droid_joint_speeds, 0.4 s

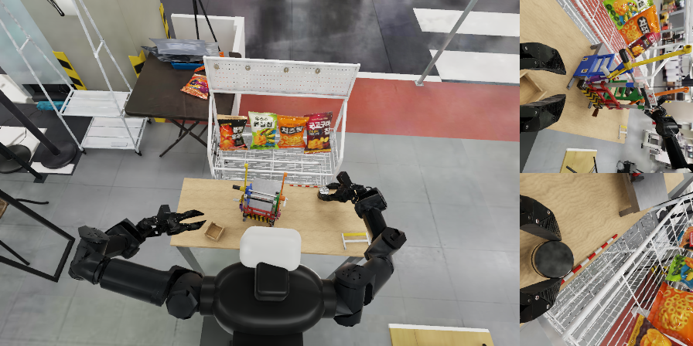R joints -51 -45 59 -48 -34 9 47, 600 -316 46, 44 55 -71, 78 -63 0, 55. L joints 52 105 -5 -100 67 -42 -30, 369 273 192, 38 -82 -43, -91 -42 0, 34. Camera -125 42 1408, 52 -1 -85, 2 -100 3

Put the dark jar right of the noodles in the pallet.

[0.07, -0.23, -0.01, -0.46, -0.12, 0.21, -0.12, 0.85, 0.00, 0.00, 0.00, 0.00, 0.00, 0.00, 0.00, 0.64]
